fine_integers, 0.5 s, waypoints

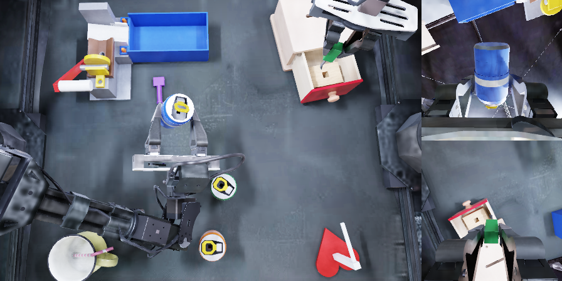R 139 -214 217, -12 9 -99, 27 96 6, 17. L 50 63 172, 100 -3 8, 0 94 33, 51. Camera -108 3 744, 18 0 -98, -2 -100 0
13930,-21418,21721,-4047,-29855,-1109,1723,5013,6312,17234,2695,14756,2488,5094

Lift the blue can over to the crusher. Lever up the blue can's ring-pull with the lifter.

15191,-25801,14884,1785,-31702,-1287,0,5013,6316,17230,2694,14763,2490,1010
